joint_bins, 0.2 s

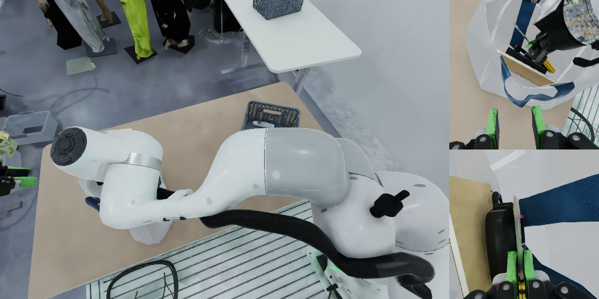R joints 43 40 20 -67 -28 108 70, 480 189 149, 28 -5 -96, -7 -100 3, 4. L joints -47 -39 47 -125 -7 111 53, 467 381 339, 17 -57 -81, -85 -51 17, 33. Camera 133 20 774, 48 -17 -86, -35 -94 -1

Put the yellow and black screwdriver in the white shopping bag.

128 129 128 127 127 130 129 1 128 128 128 128 128 128 128 101
